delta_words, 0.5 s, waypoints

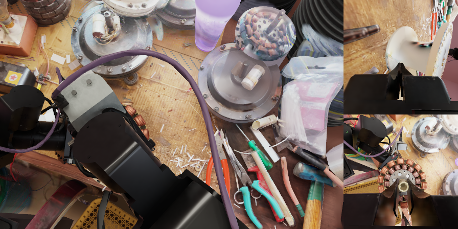R -103 509 134, -52 55 65, 77 -2 63, 15. L -152 726 137, 84 54 7, 53 -77 -36, 0. Camera 748, 0 95 30, 100 0 0

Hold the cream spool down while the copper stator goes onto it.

R left 12 down 28 away 3 tipleft 1 close 15 L left 4 down 14 away 7 ccw 2 tipleft 3
